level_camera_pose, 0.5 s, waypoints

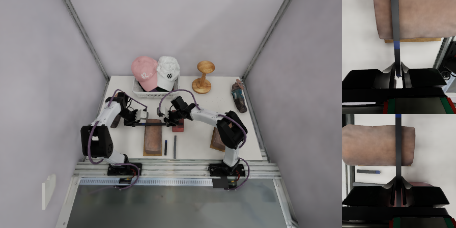R -33 881 446, -72 69 -2, -3 0 100, 14. L -241 866 439, 43 90 1, 4 -1 -100, 14. Camera 964, -1 86 51, 100 1 0
R492720362428569498497500600014 L440717360543590501504499400014

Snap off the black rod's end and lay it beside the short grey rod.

R492720362428569498497500600000 L441716365540590482467496406000
